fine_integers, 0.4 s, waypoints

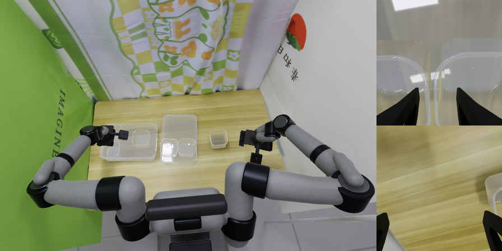R 267 -310 164, 0 0 -100, 28 96 0, 89. L 385 364 56, -1 0 -100, -100 9 1, 36. Camera -36 -10 1126, 41 -2 -91, -8 -100 -2
26707,-31024,16397,-4458,-31092,-32,8937,38457,36410,5647,21116,-23156,-165,3552

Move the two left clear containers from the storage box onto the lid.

26726,-31007,16405,-4463,-31097,-37,8937,38599,36253,4379,21275,-23145,-65,0
